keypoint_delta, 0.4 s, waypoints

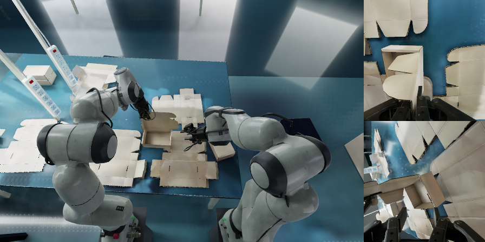R 26 991 578, -74 62 27, 49 77 -40, 51. L -191 967 687, 26 96 -6, 7 4 100, 3. Camera 1170, 1 83 56, 100 -1 0

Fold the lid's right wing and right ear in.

R537501567471453459471477508 L500500500500500495500500504
